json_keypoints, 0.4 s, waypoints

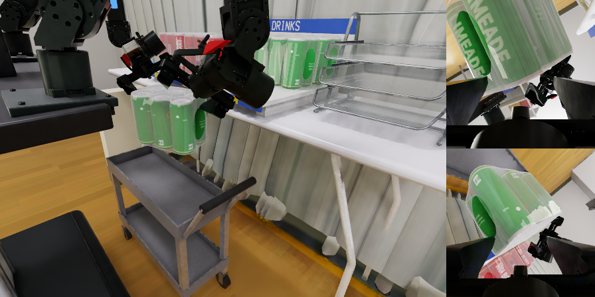R 230 -204 59, 13 87 -47, -72 41 56, 86. L 232 -55 58, -19 -92 -35, 84 -34 43, 86. Camera -86 -667 205, 61 65 -45, 73 -68 2
{"right": {"points": [214.4, -308.6, 115.0, 268.2, -225.1, 29.5, 192.0, -182.1, 88.7]}, "left": {"points": [255.0, 54.9, 100.1, 276.0, -73.1, 80.9, 187.6, -37.3, 35.7]}}

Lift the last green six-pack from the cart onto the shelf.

{"right": {"points": [194.1, -299.5, 157.6, 240.2, -206.0, 78.0, 174.7, -169.9, 152.6]}, "left": {"points": [273.8, 27.8, 157.3, 289.4, -102.2, 151.2, 208.9, -66.4, 93.2]}}
